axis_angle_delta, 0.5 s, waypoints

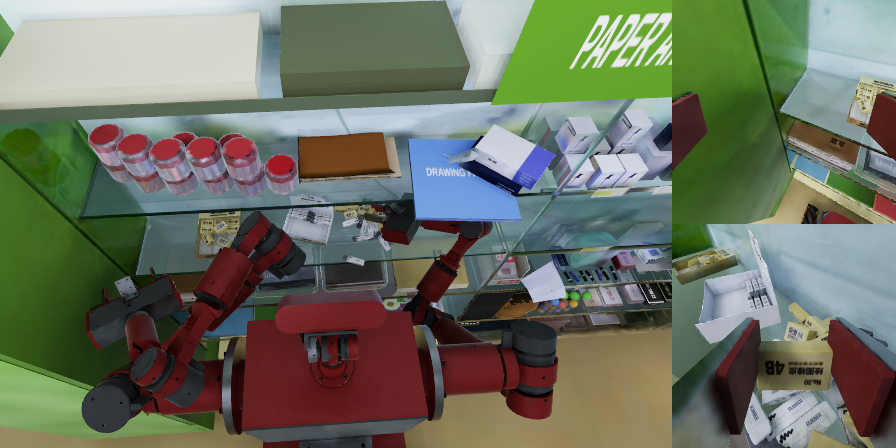R 478 -143 86, 47 79 -39, 83 -55 -11, 35. L 210 418 262, 73 46 -51, 49 -87 -10, 92. Camera -160 4 1051, 53 -3 -85, -6 -100 0

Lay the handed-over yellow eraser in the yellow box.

right position: 0.0 0.0 0.0; gripper: 2.9
left position: 4.5 -1.5 1.7; rotation: 0.22 -0.70 0.68 5.4
